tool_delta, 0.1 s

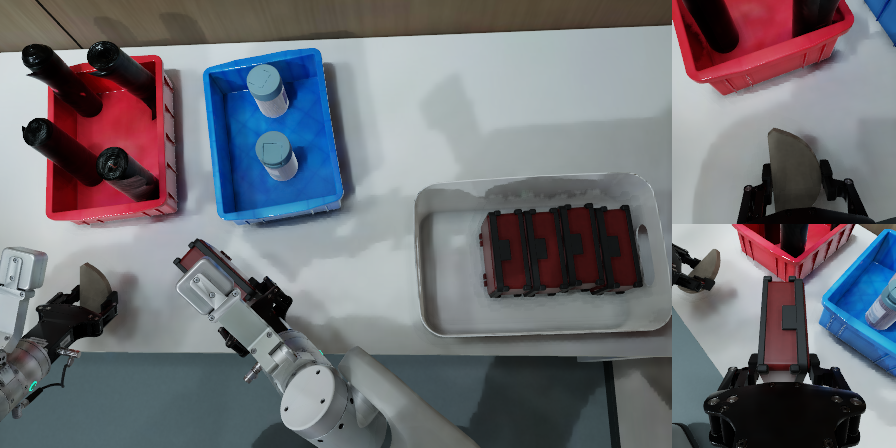R -183 731 90, -51 70 49, 67 -3 75, 46. L -417 801 107, 12 78 61, 98 0 -19, 45. Camera 861, -9 96 25, 100 9 0

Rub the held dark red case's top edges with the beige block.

R475495518501499504490 L486502513500499500490
